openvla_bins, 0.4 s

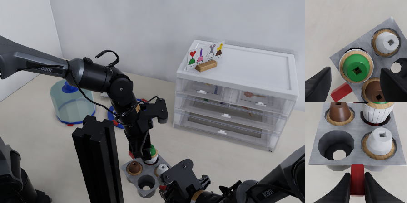R 36 228 647, -47 12 88, 79 -38 48, 15. L -17 123 691, 29 74 60, 5 62 -78, 56. Camera 657, 0 -78 -62

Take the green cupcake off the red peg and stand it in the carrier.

128 128 128 128 128 128 0 130 134 132 128 128 128 148
